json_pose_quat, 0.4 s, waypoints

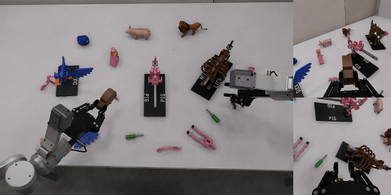R 480 -244 160, 37 53 -77, 93 -12 36, 23. L 440 125 161, 78 -58 -26, -60 -80 0, 21. Camera 156 -5 848, 41 0 -91, -3 -100 -1
{"right": {"position": [0.480, -0.244, 0.160], "rotation": [0.065, -0.670, -0.659, -0.336], "gripper": 0.023}, "left": {"position": [0.440, 0.125, 0.161], "rotation": [0.190, 0.752, -0.251, 0.579], "gripper": 0.021}}

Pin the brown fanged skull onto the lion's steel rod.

{"right": {"position": [0.440, -0.258, 0.095], "rotation": [0.130, -0.751, -0.472, -0.442], "gripper": 0.022}, "left": {"rotation": [0.191, 0.753, -0.251, 0.578], "gripper": 0.000}}
